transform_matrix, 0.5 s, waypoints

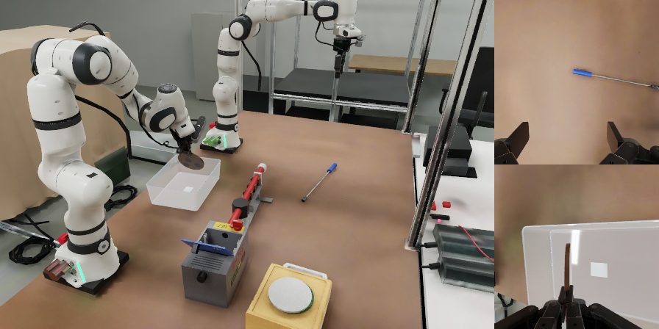R 38 30 209, -3 41 -91, 8 -91 -41, 7. L 584 517 483, 1 0 -100, -2 -100 -1, 90. Camera 767 -1175 890, -31 83 -47, 94 35 0
right matrix: 0.997 0.077 -0.029 0.038 0.082 -0.909 0.409 0.030 0.006 -0.410 -0.912 0.209; gripper: 0.007
left matrix: 1.000 -0.022 0.014 0.584 -0.022 -1.000 0.005 0.517 0.014 -0.005 -1.000 0.483; gripper: 0.090

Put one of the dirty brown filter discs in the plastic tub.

right matrix: 0.997 0.073 -0.027 0.031 0.078 -0.907 0.413 0.038 0.006 -0.414 -0.910 0.205; gripper: 0.002
